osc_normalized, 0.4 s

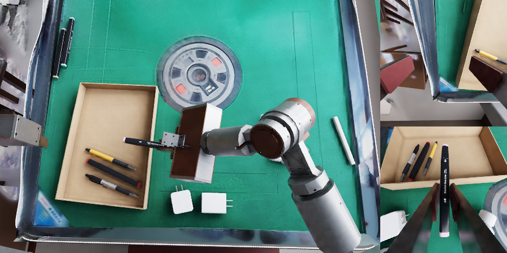R 469 105 81, 9 64 -76, 99 -15 -1, 14. L 467 424 111, 0 1 -100, 0 -100 -1, 84. Camera 350 26 763, 24 3 -97, 2 -100 -2

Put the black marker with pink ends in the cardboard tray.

[-0.015, 0.576, -0.136, -0.004, -0.018, -0.304, 1.00, 0.000, 0.000, 0.000, 0.000, 0.000, 0.000, -1.00]
